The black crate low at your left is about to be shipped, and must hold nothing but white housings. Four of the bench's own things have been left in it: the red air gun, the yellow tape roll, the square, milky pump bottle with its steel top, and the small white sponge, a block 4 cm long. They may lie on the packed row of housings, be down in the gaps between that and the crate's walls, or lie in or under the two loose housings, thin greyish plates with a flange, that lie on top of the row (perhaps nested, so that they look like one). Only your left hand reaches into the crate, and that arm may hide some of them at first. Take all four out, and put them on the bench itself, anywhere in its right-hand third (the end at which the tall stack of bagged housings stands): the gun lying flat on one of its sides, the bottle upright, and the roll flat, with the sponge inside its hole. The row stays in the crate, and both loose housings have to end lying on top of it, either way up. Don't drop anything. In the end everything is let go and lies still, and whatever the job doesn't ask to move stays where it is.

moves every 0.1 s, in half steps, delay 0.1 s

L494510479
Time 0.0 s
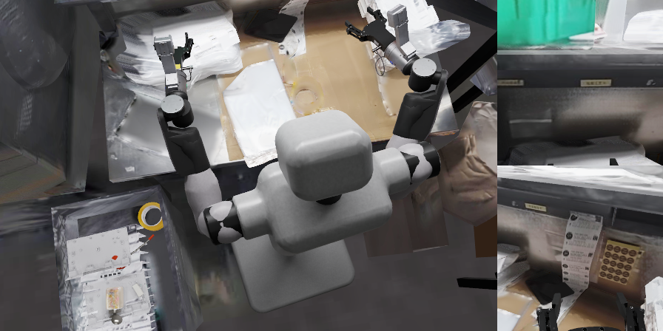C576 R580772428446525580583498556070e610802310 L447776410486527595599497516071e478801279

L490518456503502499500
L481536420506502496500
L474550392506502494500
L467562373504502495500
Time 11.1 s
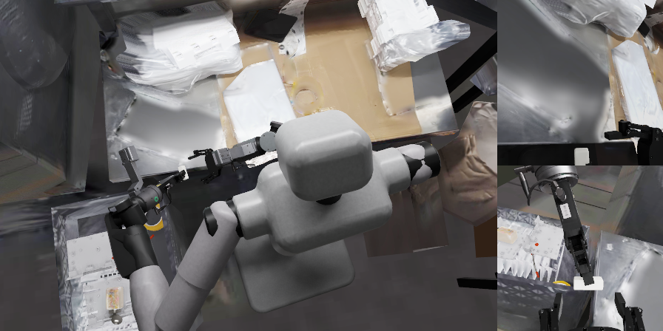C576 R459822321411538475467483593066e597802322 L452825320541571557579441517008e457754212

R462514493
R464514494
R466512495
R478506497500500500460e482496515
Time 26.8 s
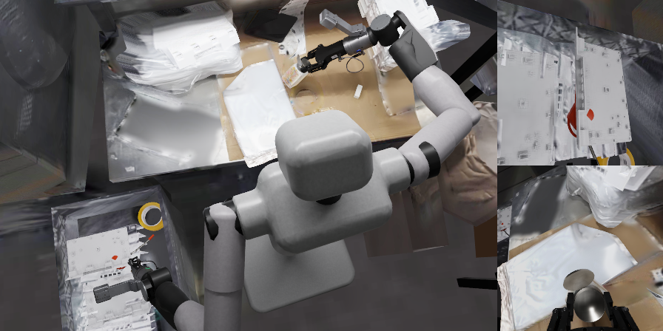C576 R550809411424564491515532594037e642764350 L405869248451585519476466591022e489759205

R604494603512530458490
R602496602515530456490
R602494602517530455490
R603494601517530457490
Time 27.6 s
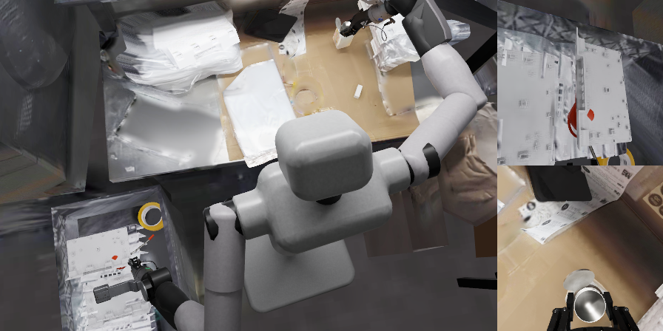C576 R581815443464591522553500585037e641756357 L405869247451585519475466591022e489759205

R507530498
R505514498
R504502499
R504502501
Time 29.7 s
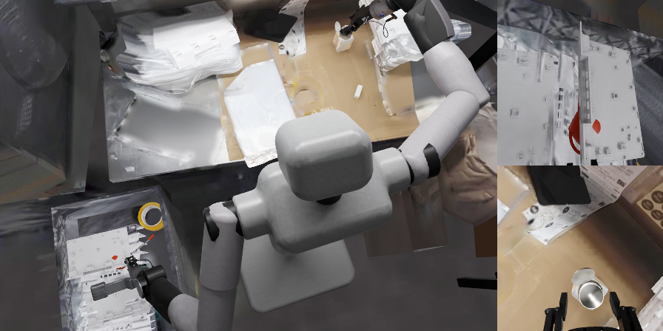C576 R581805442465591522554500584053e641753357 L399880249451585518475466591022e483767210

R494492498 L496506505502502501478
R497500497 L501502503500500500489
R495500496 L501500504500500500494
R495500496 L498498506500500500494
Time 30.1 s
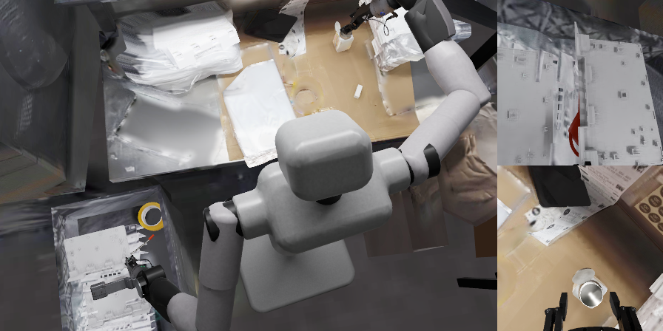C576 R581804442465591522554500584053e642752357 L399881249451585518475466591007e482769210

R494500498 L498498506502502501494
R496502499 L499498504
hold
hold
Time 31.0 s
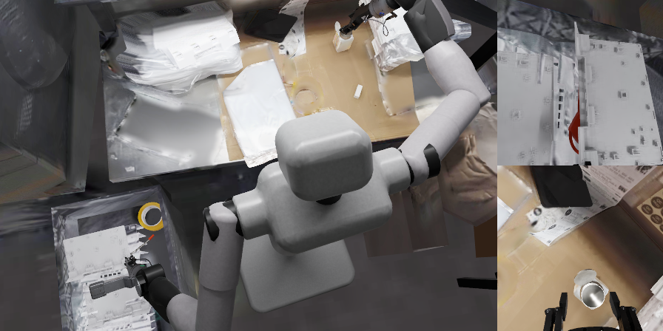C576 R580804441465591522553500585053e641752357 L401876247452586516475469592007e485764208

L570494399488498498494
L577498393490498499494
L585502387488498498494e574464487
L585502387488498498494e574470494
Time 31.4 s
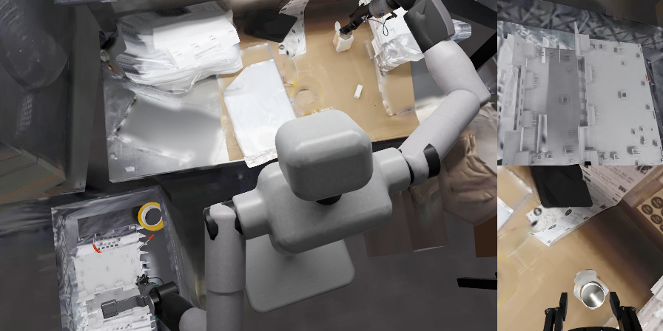C576 R580804441465591522553500585053e641752357 L415876227453588509475477594007e493757204

L563526416492496497494
L537548441494496498494
L515548480
L505540498
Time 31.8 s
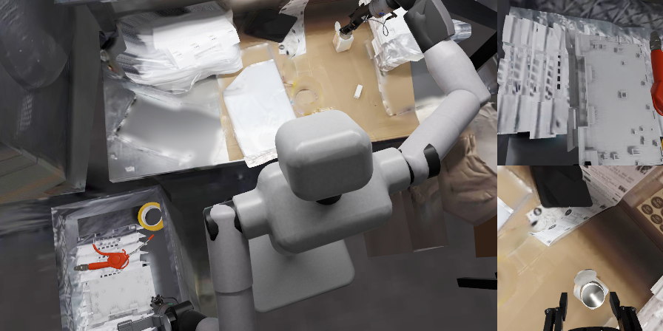C576 R580804441465591522553500585053e641752357 L424883214454589504473482594007e500756204

L499520504
L497506503
L495500502
L497500503
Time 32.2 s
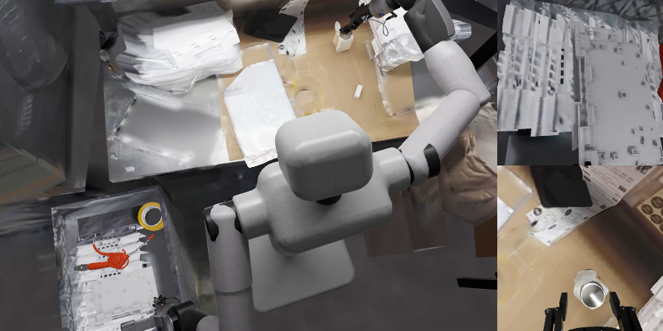C576 R580804441465591522553500585053e641752357 L424885215454589504473481594007e499759205

hold
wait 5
L500500500500500500515
L500500500500500500515
L500500500500500500513
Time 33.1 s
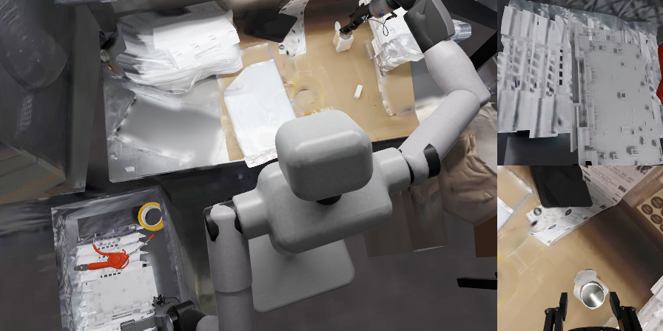C576 R580804441465591522553500585053e641752357 L424885215454588504473481594018e499759205

hold
hold
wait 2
L511478498
L522458497
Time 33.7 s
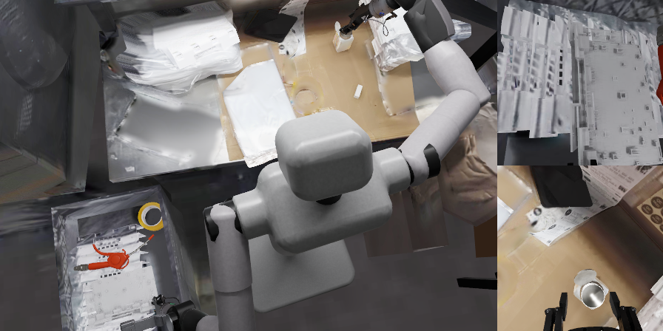C576 R580804441465591522553500585053e641752357 L425884216453588505473480594021e499757204

L494428498485510501500
L459408509472520503500
L414424547481520500507
L398452569491514495507e449520502
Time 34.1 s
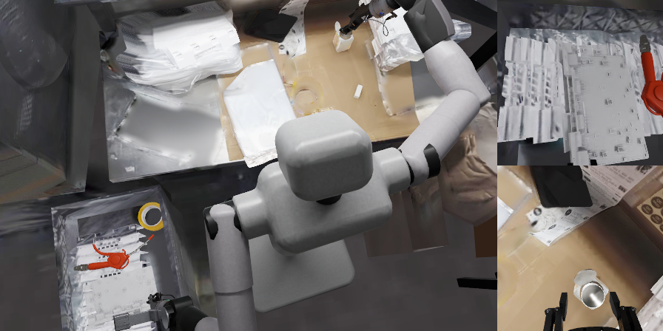C576 R580804441465591522553500585053e641752357 L419870218454589498481493598023e497752203

L385478590507506492506e442556516
L385494602518496491500
L386500599518494491500
L387500601518494489500
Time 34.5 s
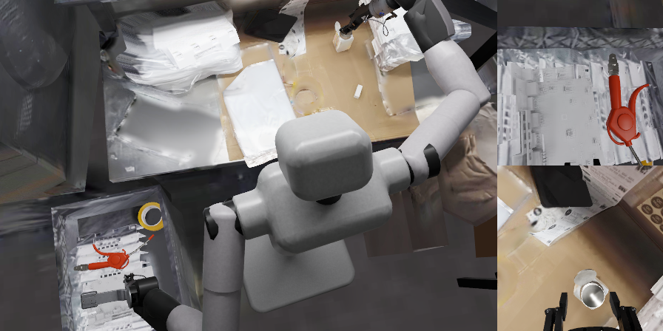C576 R580804441465591522553500585053e641752357 L398868236461592505481487597028e482760207

L394522582501500492507
L400544565482508498507
L434552545475510498507e419552570
L457546526475510500500e446542560
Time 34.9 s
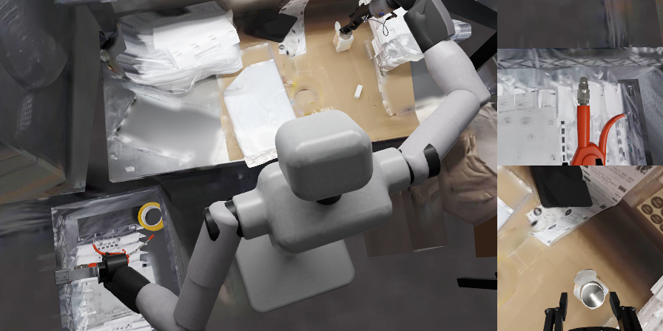C576 R580804441465591522553500585053e641752357 L380875249464593499483495598035e465770216

L483528511485506499500
L494508506
hold
hold
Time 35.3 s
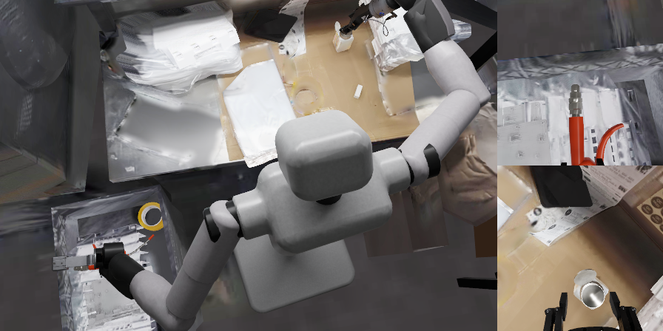C576 R580804441465591522553500585053e641752357 L377878250464593494486501599037e460774223

hold
L496514492
L492528491502500501500
L490534492
L487532494
L486530497
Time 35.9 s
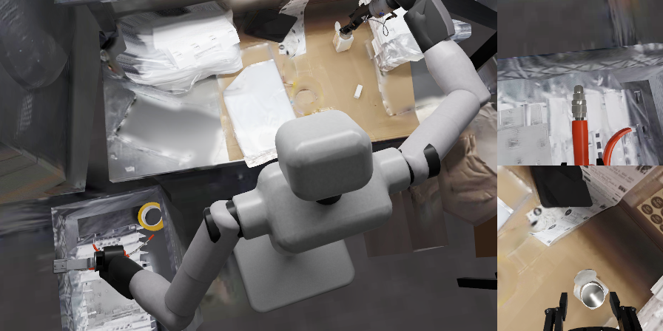C576 R580804441465591522553500585053e641752357 L376884248464593495486500599037e459776225

L487530500
L489530501
L489528501
L491514501500500500463
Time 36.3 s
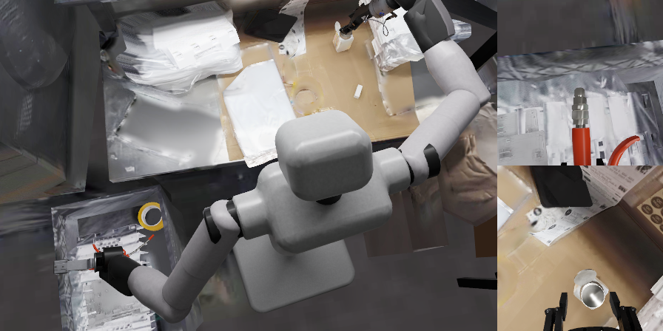C576 R580804441465591522553500585053e641752357 L374890248464593495486500599037e457778229

L496504501500500500463
L497500501500502500476
L499500502500502500478
L500500500500500500478
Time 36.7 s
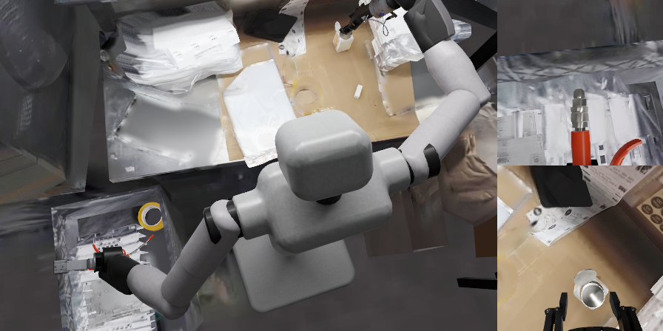C576 R580804441465591522553500585053e642752357 L373890248464593495486500599023e456778230

L500500500500500500478
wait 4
R490494480 L500478500
R481490462 L500456500
R450482435501482511500 L501426503504502501490
R429478417499466521500 L504408506
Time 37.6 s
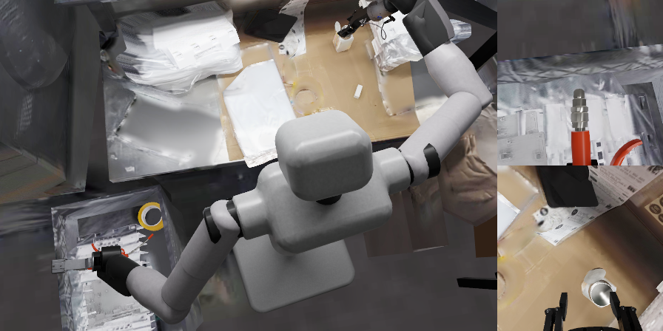C576 R575802435462590521550501587053e643753355 L374883249465593496486499599023e458775225

R415476408497452528500 L526408530516510501490
R409474408497442533500 L549416555529516501490
R406476411494446536500 L570426566535520501490
R401480411491450539500 L577430577542522502490e577476452
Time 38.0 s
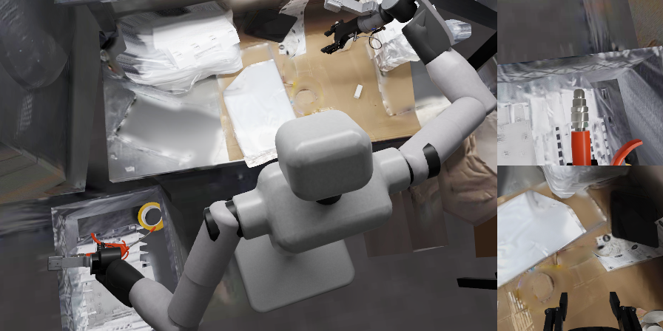C576 R556797416438578499512511599053e645755353 L381866260464592516496481598023e466767215

R399484413483464543495e480524508 L582434583542522500490e576480463
R398488415476476547495e480532504 L578434581542522502490
R399498417469492548500 L577432583535530501490
R396504416459502552500 L579432580530534500490
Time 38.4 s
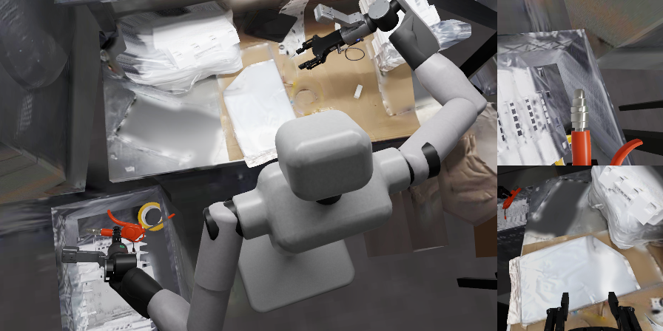C576 R535793399417551477488525596049e641763352 L398853278470582549514453587023e477762208

R394510413450512555500 L578428581524540498490
R394512415443520557500 L579428580518544496490e498474489
R394514413439520549500 L576428581510552497490e474474495
R392514413436516544500 L573424584507558498490
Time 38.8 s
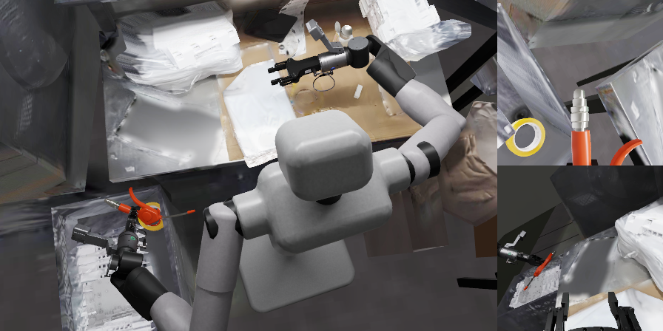C576 R513794384403507478485554583049e633780343 L414839295491575566538442572023e476756206

R389506416432506532495e417592434 L575422585506560496490
R388508420430496520495e404580440 L576424581504558493490
R385500429430484508495 L575424583508550488490e425482523
R382502430429474497500 L575424585514544484490
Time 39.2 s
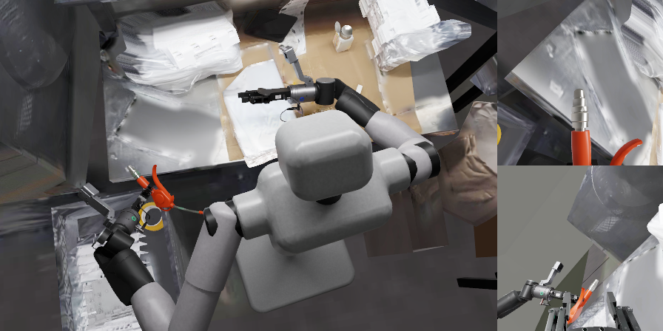C576 R491796368404483480475584548045e617794333 L430824311522571567558436550023e464751208

R386496438433470492500 L573422588520534477490
R393494442437468491500 L573422588524526472490
R421494458456476493500 L574426586529518465490e440486534
R444494472472484497500 L576426587531512460490e441486537
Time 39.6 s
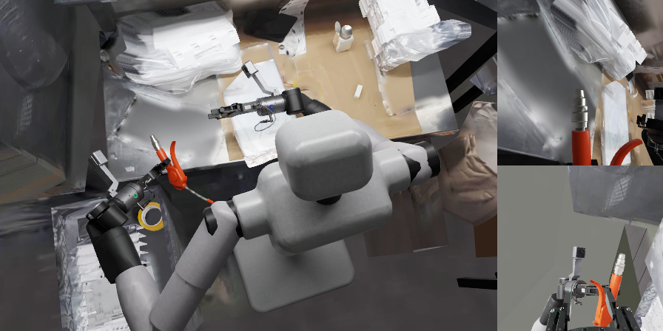C576 R471796356408478469476597503044e599799332 L445807330548551571551418525023e452751215

R473496491485492499500 L574438576526508460490
R490496499 L568440572526506460490
R499496502 L548452557521506469490
R499496502e512492521 L533468539513504479490
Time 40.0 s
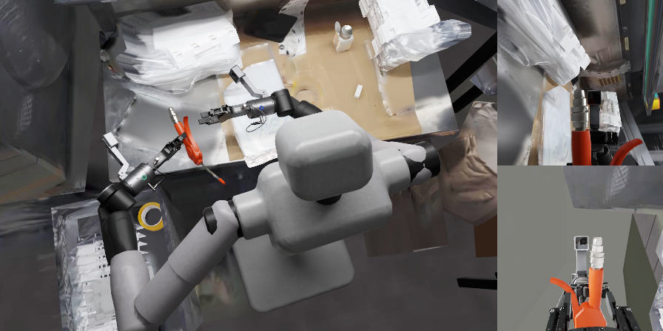C576 R467796355408476467477597496044e594799333 L458796344562524575528404508023e444751221

R499496502e512492521 L514484520507502492490
L506494506e492494506
L499496502
hold
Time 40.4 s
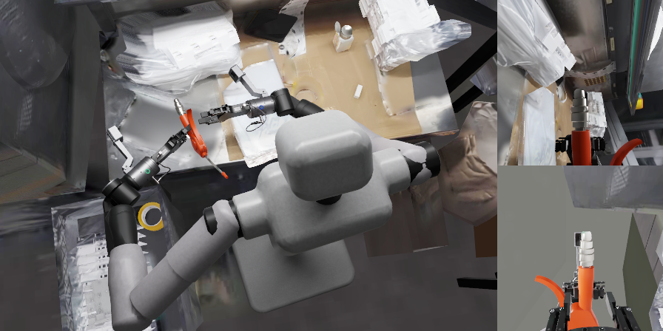C576 R467796355409476467476597496044e595798334 L460794346563520575525403505023e441751224

hold
hold
hold
hold
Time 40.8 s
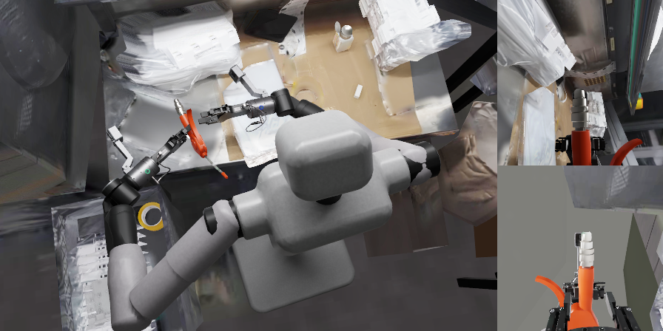C576 R467796355409476467476597496044e594798334 L460794346563519575524403504023e441751224

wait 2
R485498495
R470494488
R463490483
R465490486
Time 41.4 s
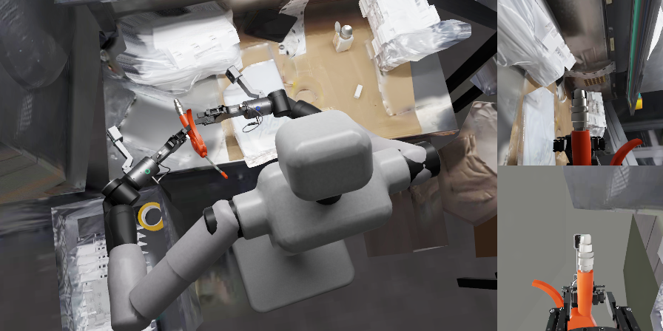C576 R463795353409476467476597495044e592798335 L460794346563519575524403504023e441751224

R464490488
R465490486e479492512
R467490487e482492515
R469492485
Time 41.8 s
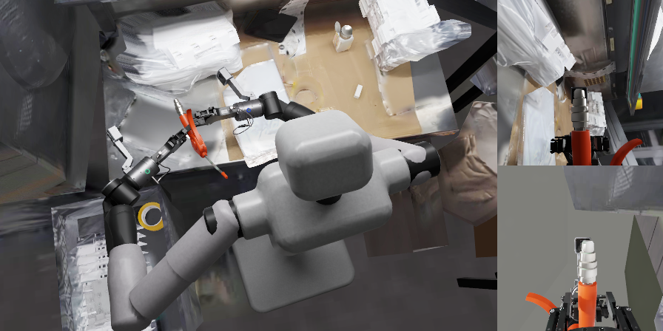C576 R456793351408476468476597495044e588797335 L460794346563519575524403504023e441751224

R482494492501500503460
R493496496501500503460
R498502499500500500469
R498502499501500498476
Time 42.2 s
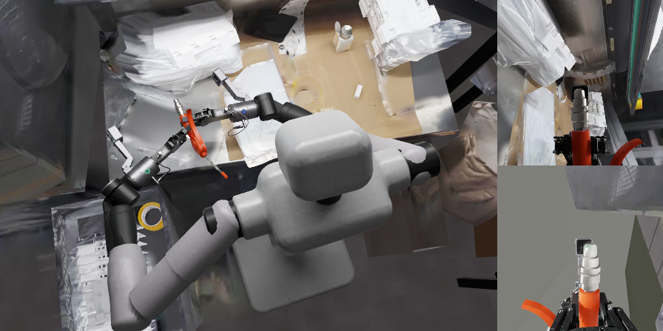C576 R454792350409475468475597496025e586796336 L460794346563519575524403504023e441751224

R498502499501500498476
R499502497501500498476
hold
hold
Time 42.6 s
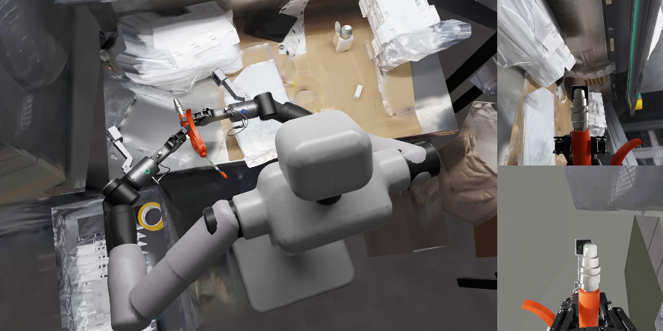C576 R454792350409475468475597496025e586796336 L460793346563519575524403504023e441751224

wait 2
L502500501498500499514
L502500501498500499514
L502500501500500500512
hold
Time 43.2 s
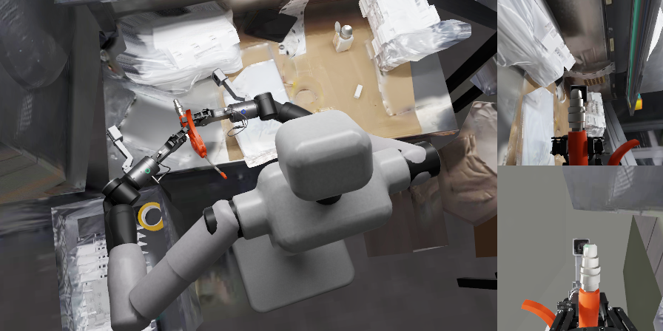C576 R454793350408476468476597496025e586797336 L460793346563519575524403504035e441751224

L498504499
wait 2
L485498482
L470494464
R521504507 L449518445492490512500
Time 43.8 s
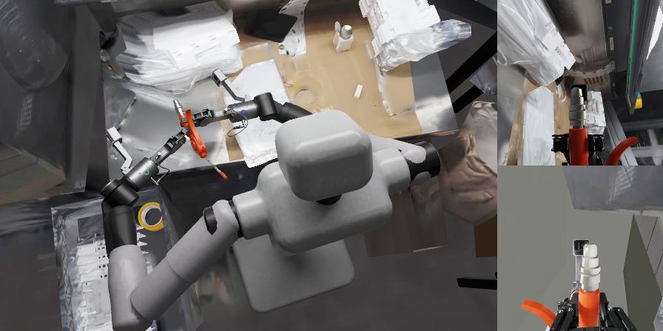C576 R454792350408476468476597496025e587796337 L458793343563519575524403504035e444750221

R541510516502500501490 L437546432483482526500
R580516532524490491490e566480548 L440582429474472540500e569482441
R607516539544480483490e584458577 L446602435469466548500e580492445
R624510553560476478490 L454610438466466543500
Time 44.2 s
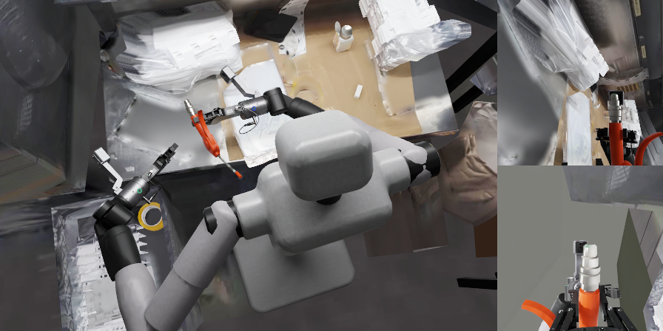C576 R468795353411486457481598508025e597792343 L445809330540548578547416527035e455750212

R626510551565472478490 L455604440466466537500
R629506555567472478490 L455608438462468525500e555526483
R629506556567472478490 L458606437461470516500e540538495
R632506553565474478490 L450602443463470504500
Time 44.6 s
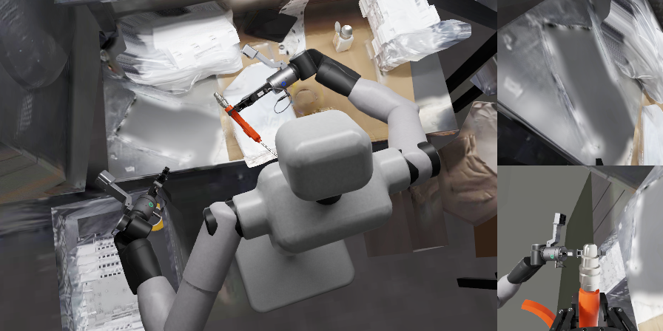C576 R494799362422523441489587548025e614777357 L434831316509574567552439560035e464752208

R630506553561478476490 L449604440462468493500
R632506547554482478490 L443606438460468486500
R633506543549484479490 L444604441460468482500
R634508539543488479490 L437600438456466485500e457546547
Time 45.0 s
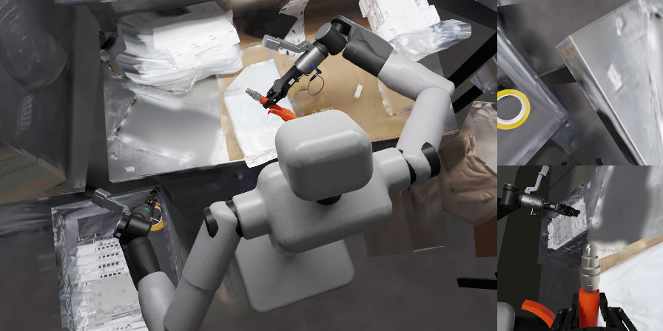C576 R521801370438556446492564576025e630760362 L424853303503590544530457585035e461759213

R634506535538492481490 L436598434453466488500e457548553
R636508529534498482490 L437594436453464497500
R637510526529502482490 L438594434449464502500
R638510522523506482490 L463602460466478499500
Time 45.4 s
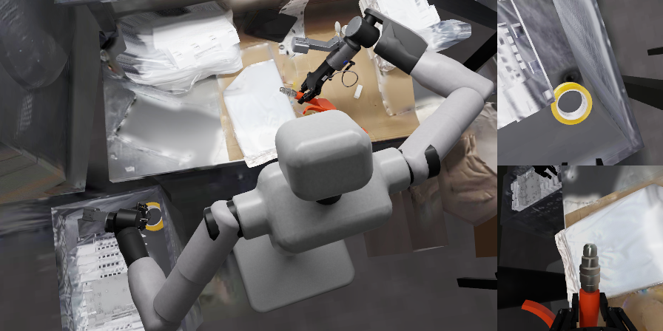C576 R548804375448575460496545589025e646747354 L412873287500600509504491600035e453768224

R639510520518510485490 L479608488485490499500
R640510516513512486490 L492588497496496501500
R642514512511514485490 L501562504
R640516510511514485490 L501530504
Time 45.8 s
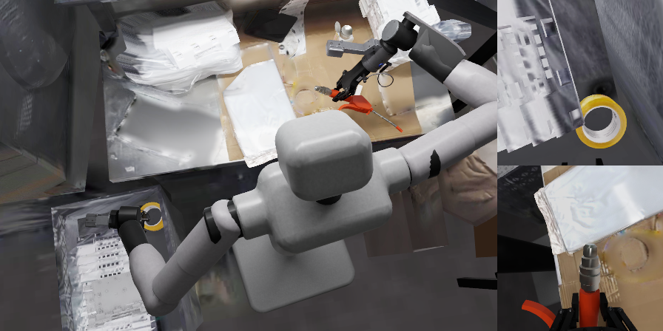C576 R575806378454584471506535593025e659737340 L409891285499600503500497600035e450776233

R642516510513514486490 L501510504
R637534508521498482490
R633554507528482480490
R609570501530462479490
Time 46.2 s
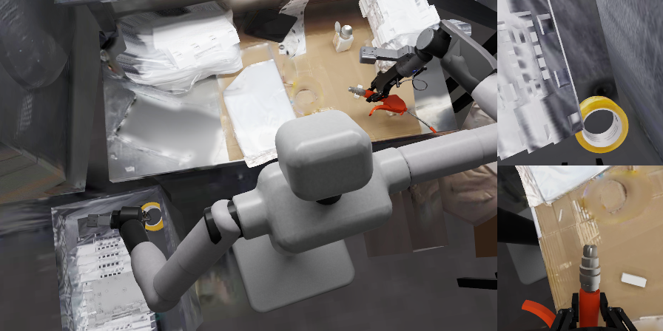C576 R602812381464592484505519598025e665728326 L409892285500600503500497600035e451778235

R596582499536450476490
R563566496527458484490
R543546491515474488490
R522522499508488494490
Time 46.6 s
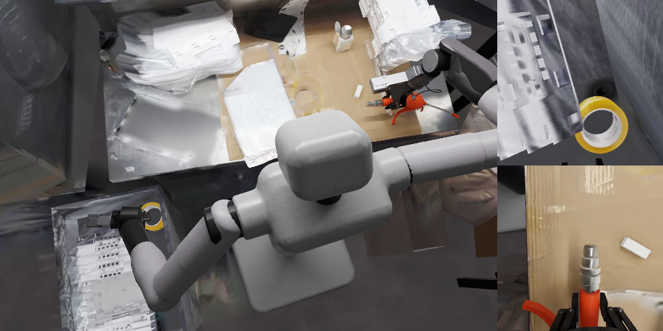C576 R616825381480598495478500598025e666725322 L409892285499600503500497600035e451778235

R508506496
hold
hold
hold
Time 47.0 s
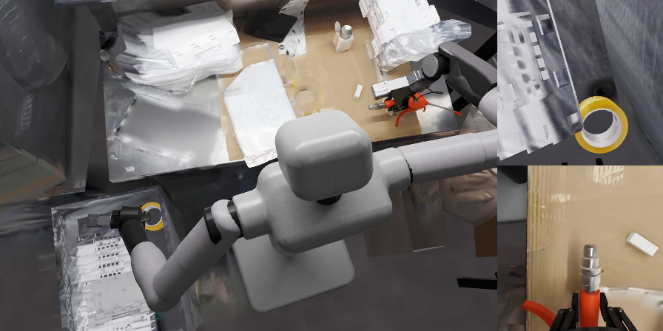C576 R617826380480598496477500597025e665724322 L409892285500600503500497600035e451779236

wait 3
R501516503 L500524500
R499532502 L500548500
R501546498 L502576501
R501550498 L501592504
R503540499 L503578503
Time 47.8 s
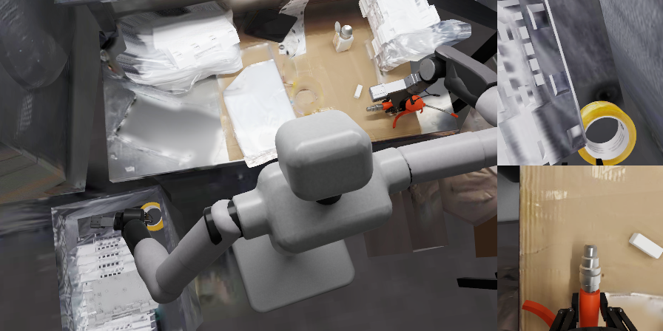C576 R617834381480598496477499597025e665726324 L408906285499600503500497600035e452784243

R501530498 L502556505
R502516501 L497544501
R503506499 L499542502
L499540502
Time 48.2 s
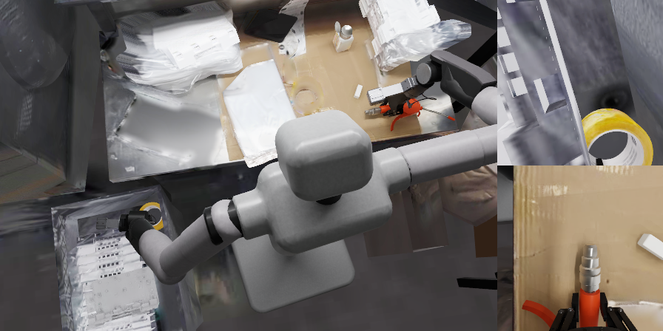C576 R617838380480598496477500597025e665728326 L409916285499600503500497600035e452789254

L501538503
L501520503498498499465
L499506502498498499465
L497500501500500500477
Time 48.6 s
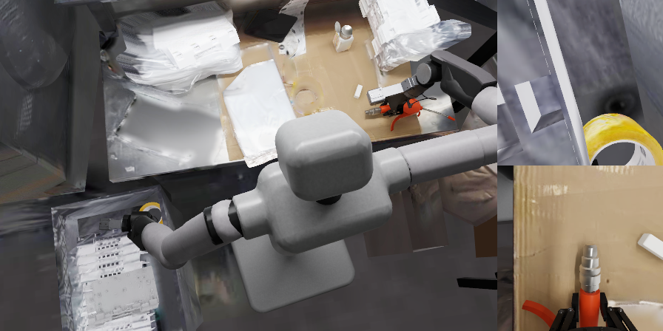C576 R617838380480598496477500597025e665728326 L409921285500600502499498600017e453791261

L500500500500500500484
L500500500500500500484
L500500500500500500484
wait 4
R500500500500500500515 L501484496
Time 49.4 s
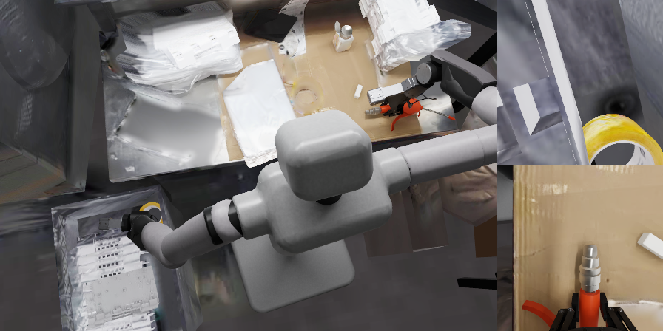C576 R617838381480598496477499597025e665727326 L409921285500600502500498600017e452790259

R500500500500500500515 L503468492
R504478501500500500513 L497442490
R508458503 L496424492
R491436482487514508500 L493410496
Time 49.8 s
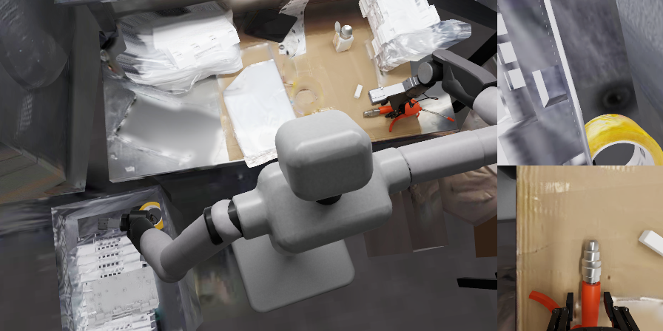C576 R619834380481598495477500597038e665726325 L410911285501600502499498600017e452787249

R474424459472528514500 L494404494
R436444453461532516500 L491400495
R400466453456532519500 L493400496
R373484469461522516500 L491396495
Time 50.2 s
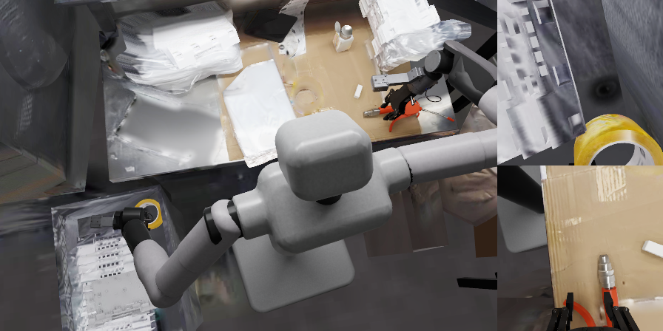C576 R607823370466591475498526597038e664727326 L410892285501600503499497600017e452778234

R367490486468512512500 L491392490e505458447
R359490492470508513500 L495380490507506504490e518448434
R361490493468510512500 L504368493515510505490
R361488493468510512500 L528368499527520507490
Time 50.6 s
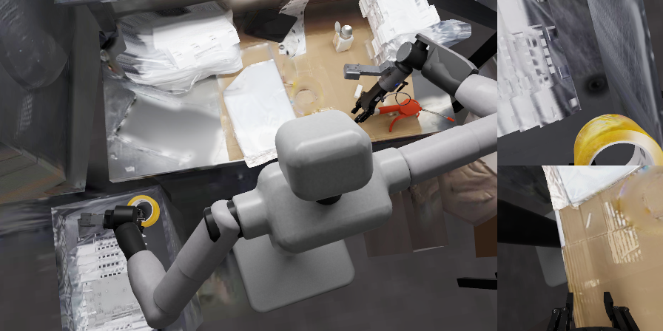C576 R581822367457580459505548588038e659739339 L411868284500600508503492600017e456768222

R362488491468510512500 L545372511537526508490
R360490490470510513500 L560376516542530508490
R362490491470510513500 L560378523542532508490e602460442
R362490489468510512500 L569392538539536503490e581472462
